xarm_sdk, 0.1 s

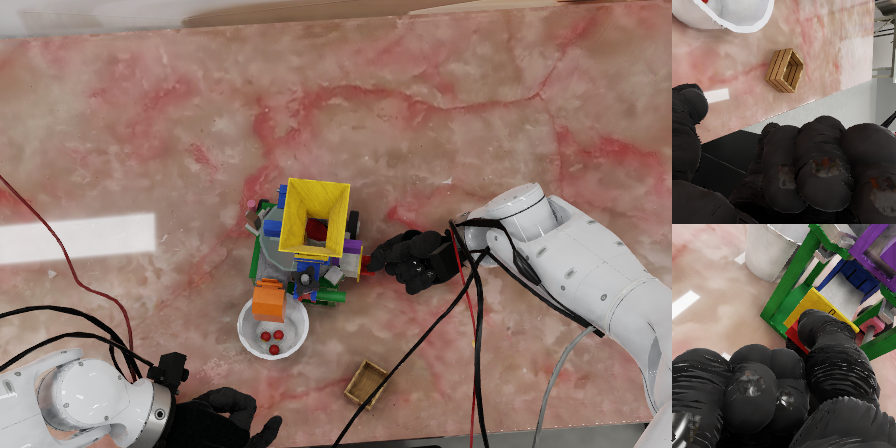R 435 -99 69, 16 99 0, 6 -1 100, 6, tips 21 -136 192, 12 -157 192, 8 -122 129, 21 -120 123, 32 -118 111. L 246 74 110, 48 -36 -80, -61 -79 -1, 57, tips -23 108 193, -20 181 196, -1 122 126, 9 123 120, 18 125 100. Camera 79 -20 1214, 34 -3 -94, -9 -100 0
right.set_servo_cartesian([435.3, -98.6, 68.6, 89.8, -3.4, 170.8])
right.set_gripper_position(53)
right.move_thumb(21.0, -135.7, 191.7)
right.move_index(12.2, -156.9, 192.0)
right.move_middle(8.3, -121.7, 129.4)
right.move_ring(21.2, -120.3, 123.2)
right.move_little(31.6, -117.9, 111.3)
left.set_servo_cartesian([245.9, 73.9, 110.0, -179.5, -37.1, -38.0])
left.set_gripper_position(510)
left.move_thumb(-22.8, 108.3, 192.6)
left.move_index(-19.6, 181.4, 196.3)
left.move_middle(-0.7, 121.8, 125.6)
left.move_ring(8.8, 122.8, 119.8)
left.move_little(17.9, 124.6, 100.4)

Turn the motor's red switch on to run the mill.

right.set_servo_cartesian([435.0, -98.5, 68.7, 89.8, -3.5, 170.8])
right.set_gripper_position(0)
right.move_thumb(20.6, -136.0, 191.8)
right.move_index(12.1, -157.2, 192.2)
left.set_servo_cartesian([244.0, 73.7, 111.2, -179.6, -37.1, -38.2])
left.set_gripper_position(531)
left.move_thumb(-22.6, 108.4, 192.6)
left.move_index(-19.5, 181.3, 196.2)
left.move_middle(-0.8, 121.8, 125.5)
left.move_ring(8.8, 122.9, 119.7)
